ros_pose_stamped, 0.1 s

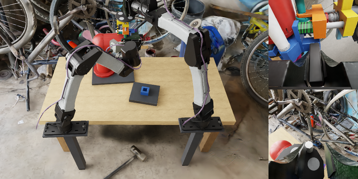R 495 26 822, 80 59 -10, 60 -80 7, 39. L 412 -22 704, 98 13 12, -10 -11 99, 18. Camera -578 26 1402, 66 -3 -75, -4 -100 0
right_pose: {position: {x: 0.4948, y: 0.0256, z: 0.8219}, orientation: {x: -0.696, y: -0.256, z: -0.643, w: 0.189}}
right_gripper: {position: 0.0394}
left_pose: {position: {x: 0.4119, y: -0.0221, z: 0.7045}, orientation: {x: 0.461, y: 0.478, z: 0.584, w: 0.467}}
left_gripper: {position: 0.0184}

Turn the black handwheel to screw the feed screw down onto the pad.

right_pose: {position: {x: 0.4913, y: 0.0375, z: 0.8228}, orientation: {x: -0.689, y: -0.259, z: -0.644, w: 0.208}}
right_gripper: {position: 0.0404}
left_pose: {position: {x: 0.4161, y: -0.0162, z: 0.6926}, orientation: {x: 0.458, y: 0.492, z: 0.593, w: 0.442}}
left_gripper: {position: 0.0000}
